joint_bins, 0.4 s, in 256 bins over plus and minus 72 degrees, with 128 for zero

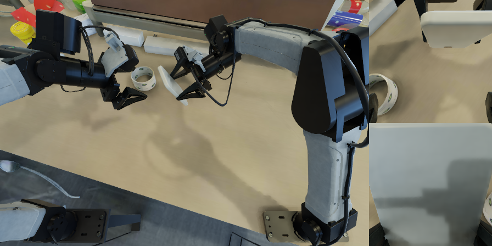R joints 24 131 105 -54 -65 -82, 364 20 128, -30 86 -42, 94 35 4, 74. L joints -14 86 62 -28 34 43, 348 127 173, 36 -66 -66, -91 -41 -9, 97. Camera 31 -13 562, 44 2 -90, 0 -100 -2

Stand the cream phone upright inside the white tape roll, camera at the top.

128 130 130 126 127 126 86 128 123 124 130 131 128 255
